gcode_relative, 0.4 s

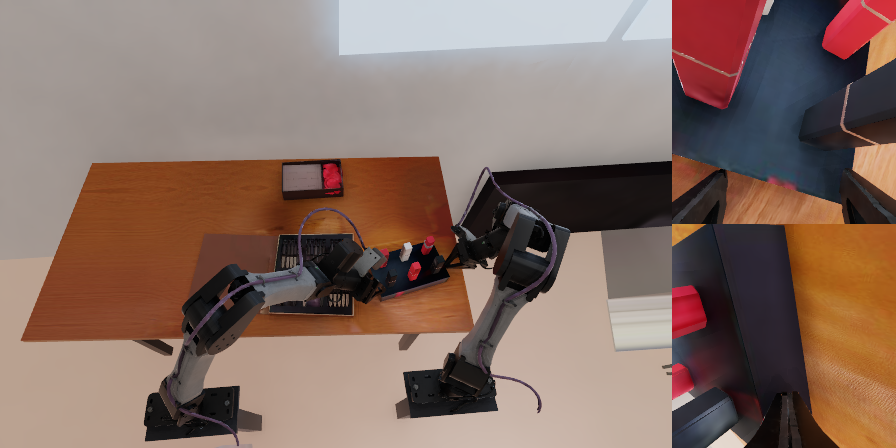R 308 -372 32, -4 67 -74, 1 -74 -67, 0. L 265 -157 44, 10 -72 -69, -81 -47 36, 57. Camera -92 -30 986, 50 -3 -86, -8 -100 -1

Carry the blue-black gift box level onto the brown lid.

T1 G91 G1 X-0.1 Y1.5 Z18.6 A1.1 B-0.3 C-0.5 S0.0
T2 G91 G1 X-3.2 Y2.0 Z8.9 A1.4 B-1.3 C-0.3 S56.4
